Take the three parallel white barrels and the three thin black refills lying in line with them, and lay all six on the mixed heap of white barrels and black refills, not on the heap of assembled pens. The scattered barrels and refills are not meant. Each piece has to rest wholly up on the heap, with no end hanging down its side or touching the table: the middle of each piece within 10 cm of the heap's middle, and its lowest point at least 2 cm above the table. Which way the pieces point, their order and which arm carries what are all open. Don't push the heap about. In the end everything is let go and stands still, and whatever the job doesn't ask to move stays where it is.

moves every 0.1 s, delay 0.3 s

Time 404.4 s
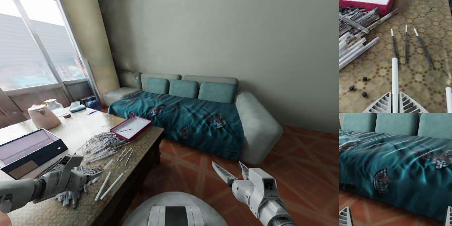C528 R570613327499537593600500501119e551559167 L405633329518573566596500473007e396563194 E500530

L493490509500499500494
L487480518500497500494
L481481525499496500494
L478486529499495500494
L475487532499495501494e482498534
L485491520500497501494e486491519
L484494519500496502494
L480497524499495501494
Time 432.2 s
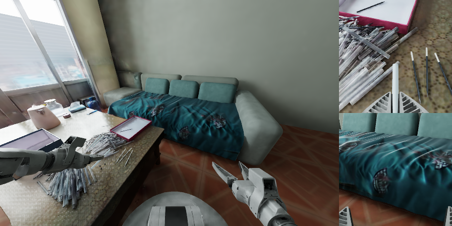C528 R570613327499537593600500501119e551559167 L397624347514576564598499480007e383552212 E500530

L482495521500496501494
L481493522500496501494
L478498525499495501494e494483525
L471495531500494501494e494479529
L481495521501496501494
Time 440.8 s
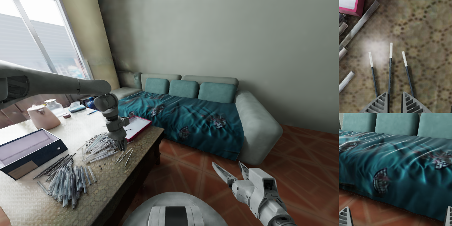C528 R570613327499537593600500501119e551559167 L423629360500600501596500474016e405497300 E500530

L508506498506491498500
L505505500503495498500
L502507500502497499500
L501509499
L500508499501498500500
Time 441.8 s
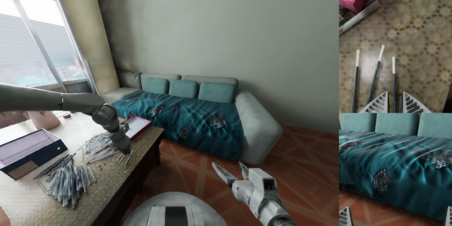C528 R570613327499537593600500501119e551559167 L430637358502599516600499493016e394501290 E500530

L499503500
L498502500
hold
hold
hold
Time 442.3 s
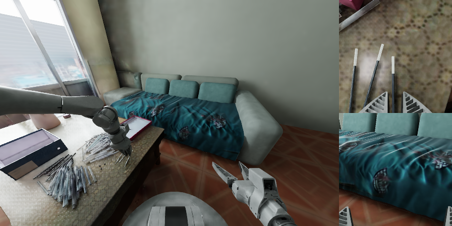C528 R570613327499537593600500501119e551559167 L430638358502598518600499494016e394502290 E500530

hold
L498504499
L498507498
L499509499
L500508500
L500506501
L500505502
L500505502
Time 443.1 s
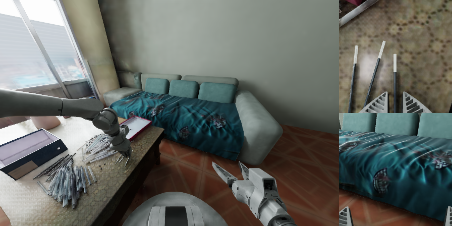C528 R570613327499537593600500501119e551559167 L429641357502598518600499494016e394503290 E500530

L500503502
L500502502
L500502502
L500502502
L500502502
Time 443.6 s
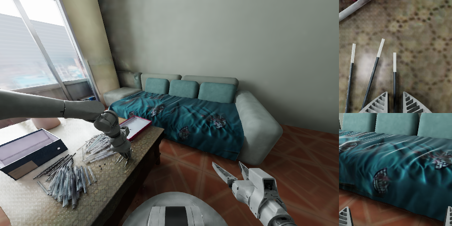C528 R570613327499537593600500501119e551559167 L429644357502598517600499494016e394504291 E500530

L500502502
L499502502
L500500500
hold
hold
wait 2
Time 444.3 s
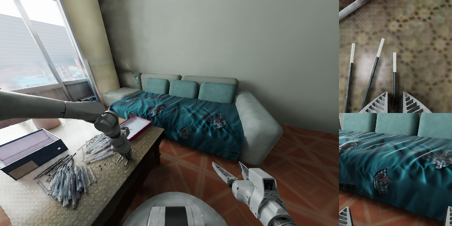C528 R570613327499537593600500501119e551559167 L430644357502598518600499494016e394504292 E500530

L499501501
L499501503
L499501503500500500490
L499501503500500500490
L499499501
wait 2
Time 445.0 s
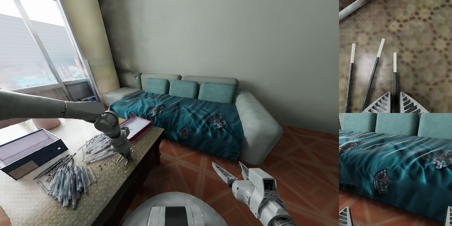C528 R570613327499537593600500501119e551559167 L429644358502598517600499494002e394504292 E500530

hold
L500491501500500500496
L500483501
L501475501
L501471501
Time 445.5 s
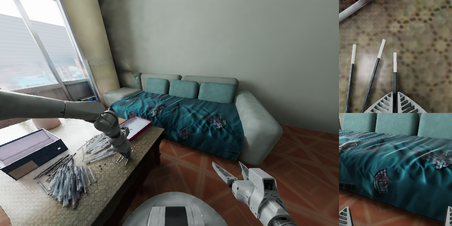C528 R570613327499537593600500501119e551559167 L429643358502598518600499494002e394503291 E500530

L501481501
L502492502
L502499500
hold
hold
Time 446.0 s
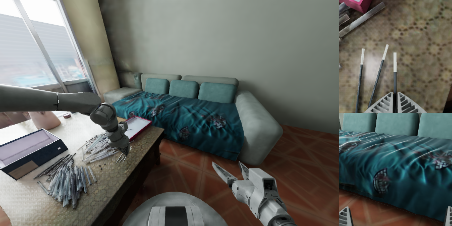C528 R570613327499537593600500501119e551559167 L429634358502598518600499494002e393500288 E500530

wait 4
L490490505500500501499
L480480509500499502499
L472480514500498503499
L468486516501498503499
L467489516501499503499
L465492516500499503499
L464494516500498504499
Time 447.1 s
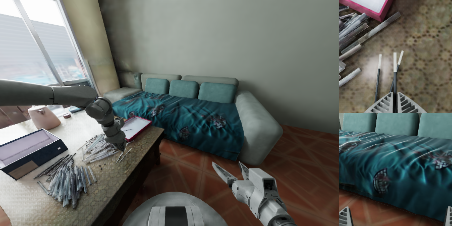C528 R570613327499537593600500501119e551559167 L420628362499598517600502496002e393498287 E500530

L464496515500498504499e502505506
L464497515500499504499e502506506
L463502511499498504499
L464501512499498504499
L464500514500498504499
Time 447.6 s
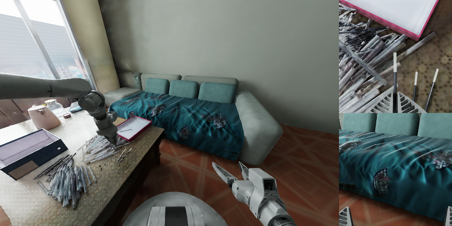C528 R570613327499537593600500501119e551559167 L403623370493598518600508498002e395497289 E500530

L463501514500498504499
L465502513499498504499
L466502513499499503499
L465502513499499503499
L474503508
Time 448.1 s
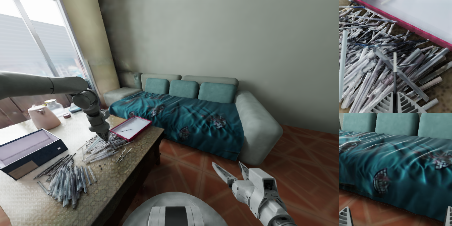C528 R570613327499537593600500501119e551559167 L387622376487597518599513502002e398498293 E500530

L478504508
L475504509
L474505509
L475506508
L476508509
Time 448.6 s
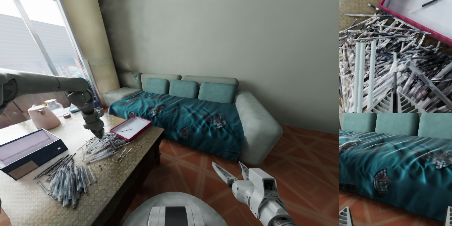C528 R570613327499537593600500501119e551559167 L372622383484597518599516503002e405502301 E500530

L477510509
L482514507
L487516505
L492515502
L495513500
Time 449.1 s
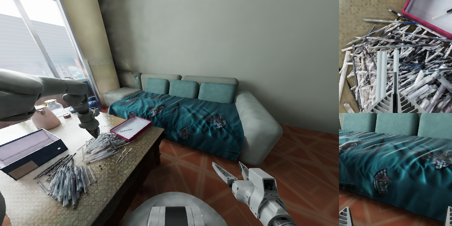C528 R570613327499537593600500501119e551559167 L362625387484597517599515503002e412508309 E500530

L496511499
L497509499
L498507499
L498505500
L498504500500500501514
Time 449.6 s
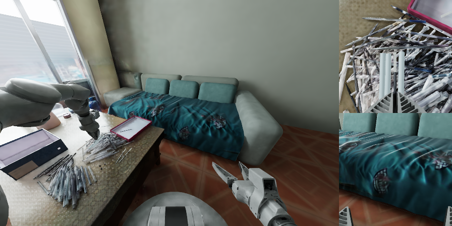C528 R570613327499537593600500501119e551559167 L360631387484597517599516503002e415514312 E500530

L499503500500500501512e499498499
L500502500500500500510
hold
hold
hold
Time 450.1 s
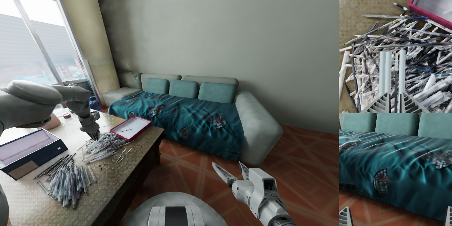C528 R570613327499537593600500501119e551559167 L360632387483597517599517503012e415515312 E500530

L499490498
L499480496
L499473489
L499473483
L501482488
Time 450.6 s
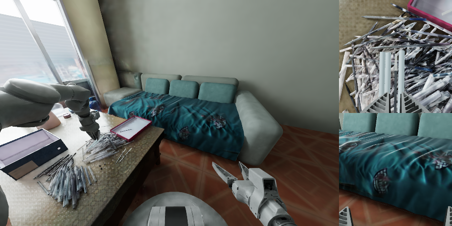C528 R570613327499537593600500501119e551559167 L360629387483597517599517503012e413512310 E500530

L500492497
hold
hold
hold
hold
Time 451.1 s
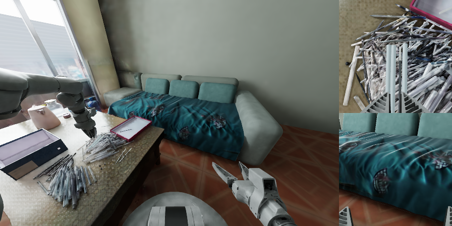C528 R570613327499537593600500501119e551559167 L360622383483597517599517503012e407503304 E500530

L512502495500502499500
L524503491500503499500
L534502490500505497500
L535501489500506497500
L528501492500505497500
L528501492500505497500
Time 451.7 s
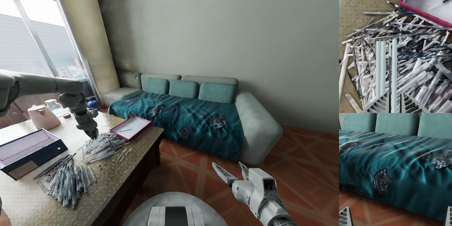C528 R570613327499537593600500501119e551559167 L367623380485597517599516498012e403501300 E500530

L532502491500506496500
L536502490500507496500
L536503490500508496500
L537504491500508496500
L536504491500508496500e497496493
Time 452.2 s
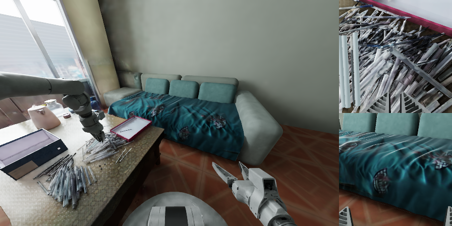C528 R570613327499537593600500501119e551559167 L382625374492598518599510488012e397499293 E500530

L522502495500505497500
L524501497501505497500
L530505494500506497500
L535507490500507497500
L522504494500504498500
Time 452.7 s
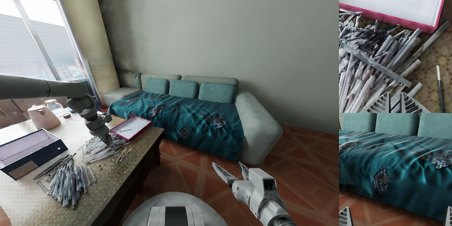C528 R570613327499537593600500501119e551559167 L397627370499598518597505477012e395498290 E500530

L522507494500503498500
L526510494500503498500
L528512492500503498500
L522510493500502498500
L513505496
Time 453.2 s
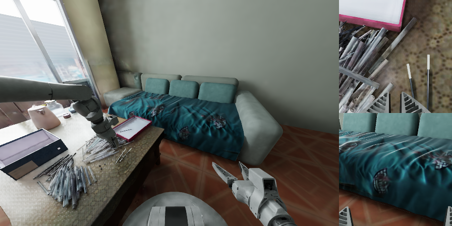C528 R570613327499537593600500501119e551559167 L410630366504598517595501469012e394498289 E500530

L509506498
L509509499
L510510498
L509508498
L507506498
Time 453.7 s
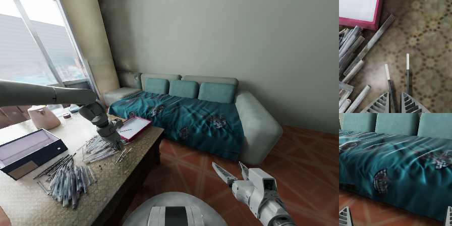C528 R570613327499537593600500501119e551559167 L417634364506598517595500467012e394500289 E500530

L506505498
L505505499
L505505499
L505505499
L505505498
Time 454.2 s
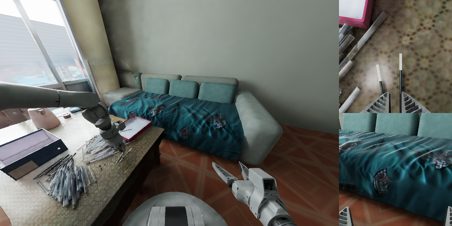C528 R570613327499537593600500501119e551559167 L419637364506598517594500467012e394501290 E500530

L504503499
L502502499
hold
hold
hold
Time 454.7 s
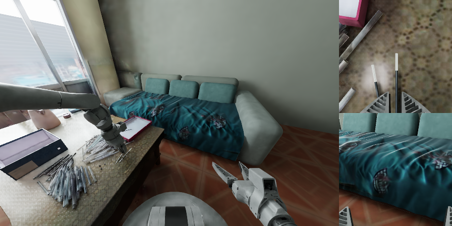C528 R570613327499537593600500501119e551559167 L421638363506598517594500467012e395501291 E500530

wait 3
L501504501
L502507502
L501508502
L501508502
L500505502
L500504502
L499504503
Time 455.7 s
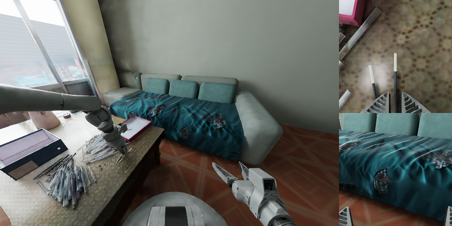C528 R570613327499537593600500501119e551559167 L421641363506598517595499467012e395503292 E500530

L499503503
L499503502
L499503502
L499502502
L499502502
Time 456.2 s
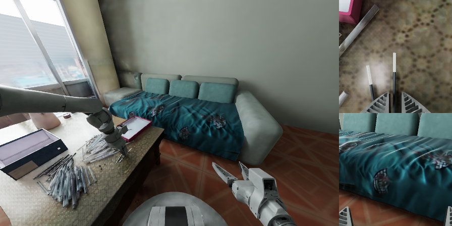C528 R570613327499537593600500501119e551559167 L422643363507598516595499468012e396504293 E500530

L499502502
L499501502
L499501502
L499501502
L499501502
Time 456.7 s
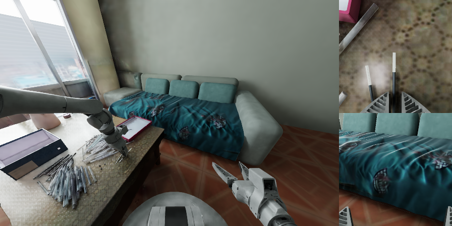C528 R570613327499537593600500501119e551559167 L422644363506598517595499467012e396504293 E500530

L500500500
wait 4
L499500502
L498501503
L498501503500500500494
L498501503500500500494
hold
hold
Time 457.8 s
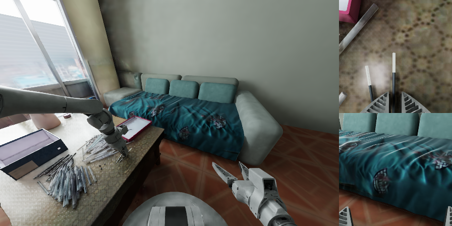C528 R570613327499537593600500501119e551559167 L421644364507598517595499468008e396504293 E500530

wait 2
L501492501500500500496
L501483501
L500474502
L500470503
L500479503
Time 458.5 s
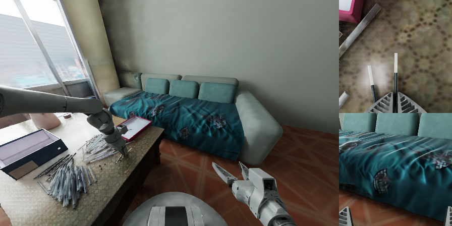C528 R570613327499537593600500501119e551559167 L421643364507598516595499468002e396503293 E500530

L500491502
L500498501
hold
hold
hold
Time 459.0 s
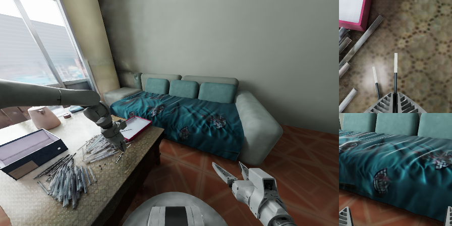C528 R570613327499537593600500501119e551559167 L421635364506598516595499468002e395499291 E500530

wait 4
L489489504500498502498
L478478508501496504498
L469478513501495505498
L467485514501494505498
L466490513501494506498
L476494508501496504498
L476496508501495504498
L468496510501493506498
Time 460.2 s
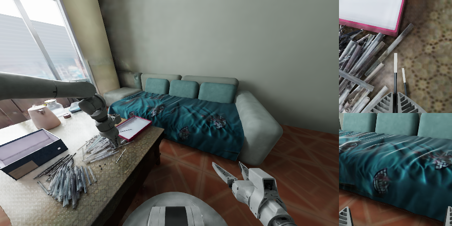C528 R570613327499537593600500501119e551559167 L407626369497598518597507476002e397496290 E500530

L464496512501493507498
L475499507500495505498
L475501507500495505498
L469501509500494506498
L464501511500493506498
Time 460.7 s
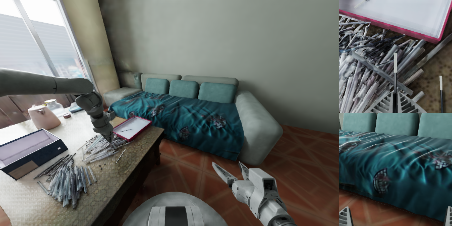C528 R570613327499537593600500501119e551559167 L394623375487597520598516486002e399496293 E500530

L475502507500495504498
L475503506500496504498
L469503509500495505498
L463503512500495505499
L476503506500497504498
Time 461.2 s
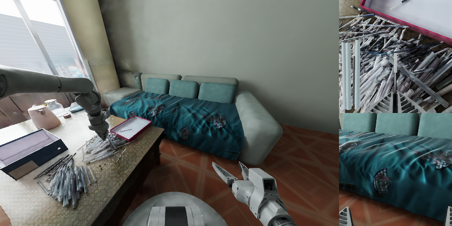C528 R570613327499537593600500501119e551559167 L381622379478596519597523496002e403497297 E500530

L476505506500498503498
L470506509
L476505507
L479507505
L475509507
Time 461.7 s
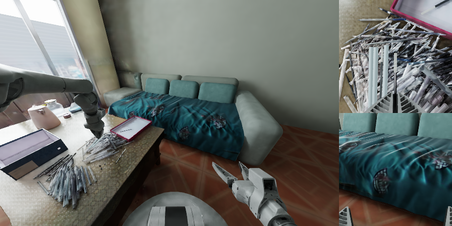C528 R570613327499537593600500501119e551559167 L366623385472594519596528501002e407501303 E500530

L476514507
L483517505
L489517502
L493516500e508515508
L496513499
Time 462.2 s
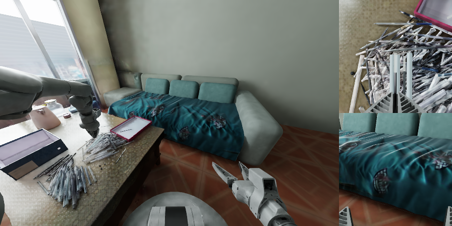C528 R570613327499537593600500501119e551559167 L357627388472594518596528502002e412507308 E500530

L500509502
L500507501
L500507499
L500505499499500500514
L500503499499500500511
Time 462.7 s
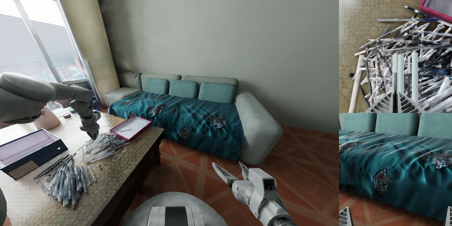C528 R570613327499537593600500501119e551559167 L355631388472594518596529501002e415511311 E500530

L499502499500500501509
L497502498
hold
hold
L500491499
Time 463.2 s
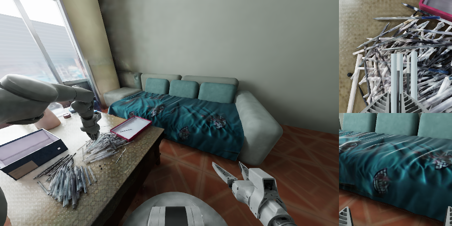C528 R570613327499537593600500501119e551559167 L355632388471594518596529501012e415512311 E500530

L500481496
L499474488
L498473482
L500483488
L500493496
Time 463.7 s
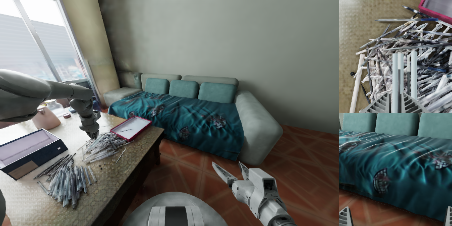C528 R570613327499537593600500501119e551559167 L356627386471594518596529501012e412508309 E500530

hold
L500501498
L500501498
L500501498
hold
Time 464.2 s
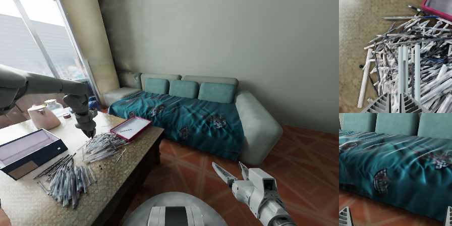C528 R570613327499537593600500501119e551559167 L356622383471594518596529501012e408502304 E500530

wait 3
L512502495499501498500
L524503491499501497500
L532502489500502495500
L534502488500503495500
L531501490500503495500
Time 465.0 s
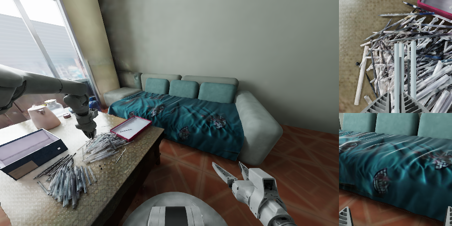C528 R570613327499537593600500501119e551559167 L360623381473595517596527500012e406500302 E500530

L532501490500503494500
L534502489500503493500
L532502489500503494500
L532503490500503494500
L534504490500503493500
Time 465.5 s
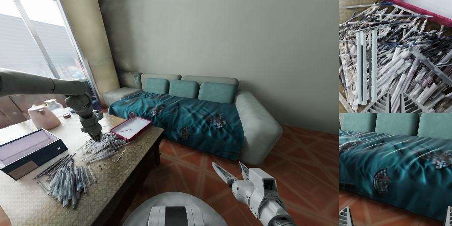C528 R570613327499537593600500501119e551559167 L376625375483597517598518495012e400497295 E500530

L533504490500503494500
L532504490501503494500
L533506490501503494500
L532507490500502494500
L530510491500502496500
